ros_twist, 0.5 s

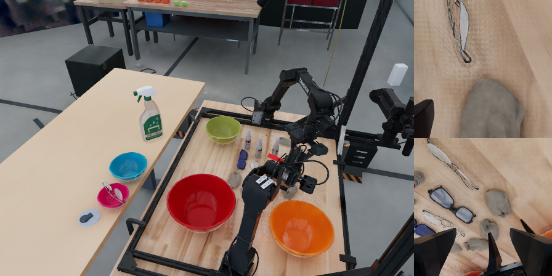R -158 -73 163, 18 17 -97, -70 72 -1, 73. L -148 6 94, -19 -70 -68, -96 27 -1, 69. Camera -33 887 981, 21 -74 -64, -96 -27 0

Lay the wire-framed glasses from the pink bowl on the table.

right_twist: {linear: {x: 0.000, y: 0.000, z: 0.000}, angular: {x: 0.00, y: 0.00, z: 0.00}}
right_gripper: {position: 0.074}
left_twist: {linear: {x: 0.025, y: -0.010, z: 0.004}, angular: {x: 0.00, y: 0.00, z: 0.05}}
left_gripper: {position: 0.069}
